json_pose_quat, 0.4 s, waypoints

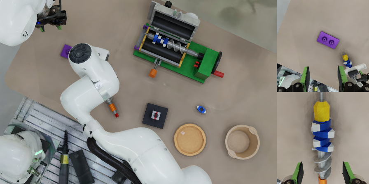R 359 208 56, -10 -14 -98, 81 -58 0, 66. L 452 417 272, 0 0 -100, 53 -85 0, 50. Camera 275 16 1325, 10 5 -99, 44 -90 0
{"right": {"position": [0.359, 0.208, 0.056], "rotation": [0.040, 0.886, 0.456, -0.078], "gripper": 0.066}, "left": {"position": [0.452, 0.417, 0.272], "rotation": [0.001, -0.961, -0.275, 0.000], "gripper": 0.050}}

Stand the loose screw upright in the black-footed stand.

{"right": {"position": [0.355, 0.204, 0.023], "rotation": [0.041, 0.887, 0.453, -0.079]}, "left": {"rotation": [0.000, -0.961, -0.276, -0.001]}}
